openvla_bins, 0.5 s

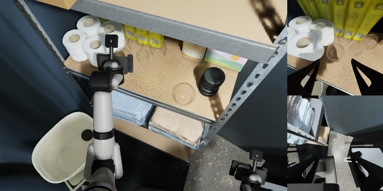R 442 310 891, 21 -10 97, 96 21 -18, 89. L -100 -149 813, 11 -45 89, 99 5 -9, 89. Base. Camera 743, -7 -46 -88

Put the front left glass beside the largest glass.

128 128 128 128 128 128 252 124 123 141 128 127 124 255 128 128 128
